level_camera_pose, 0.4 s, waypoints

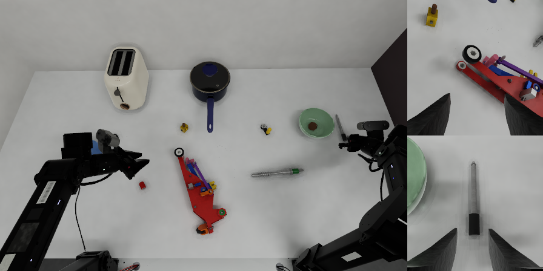R 528 748 357, 2 73 68, 100 -3 0, 29. L -193 654 245, 72 59 36, 67 -44 -60, 45. Camera 805, -1 90 44, 100 1 0
R632687339502573568600497500029 L452664311572559536567456440045

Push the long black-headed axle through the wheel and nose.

R633692341499574567600501500030 L452663311572559536566456439046
